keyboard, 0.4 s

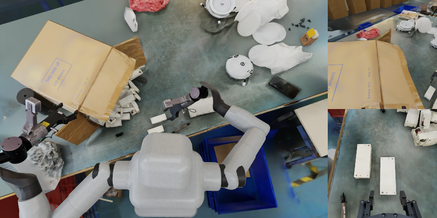R 14 1196 346, -63 74 -23, -33 1 94, 50. L -414 862 272, 36 56 75, 90 -1 -43, 71. Camera 1259, -1 95 30, 100 1 0

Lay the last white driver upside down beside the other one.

R> d42 r38 w14 z11
